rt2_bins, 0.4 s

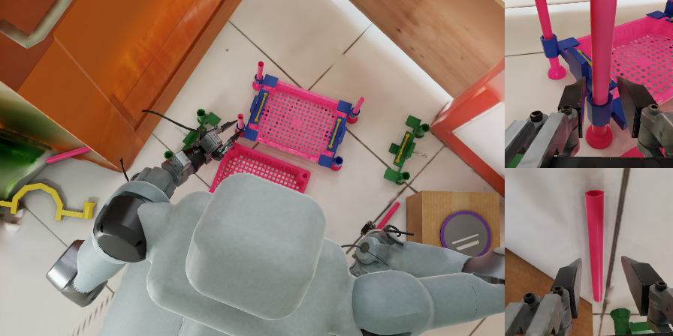R 228 -291 43, 32 -9 -94, 29 96 0, 37. L 348 173 99, 83 -45 -33, -48 -88 -3, 27. Camera 1 -3 1792, 15 6 -99, 37 -93 0

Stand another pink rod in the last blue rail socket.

0 132 126 116 128 128 128 161 127 128 128 128 128 128 186
